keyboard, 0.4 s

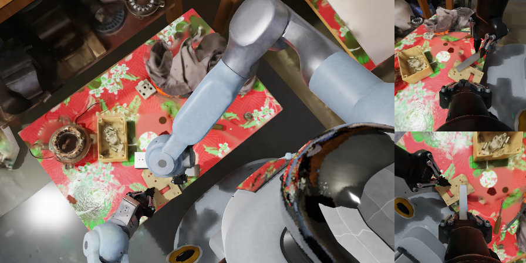R -36 1236 151, 12 99 0, 1 0 100, 26. L -130 1270 104, 29 82 50, 87 1 -50, 0. Camera 1287, 0 98 21, 100 0 0

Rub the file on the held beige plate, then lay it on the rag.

R> d20 f2 s1 x26
